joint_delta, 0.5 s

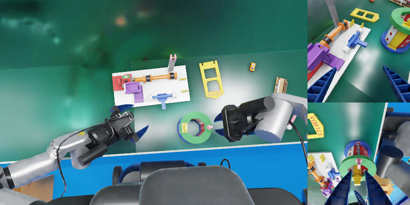R joints -61 -95 82 -136 -85 46 53, 217 -216 184, -2 26 -96, -100 -1 1, 28. L joints -22 68 -70 -118 -10 10 37, 275 79 104, 40 -70 -60, -84 -53 6, 102. Camera 184 21 1071, 15 -1 -99, -6 -100 0

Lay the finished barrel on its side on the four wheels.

R500500500500500500500501 L268314291693483329541501
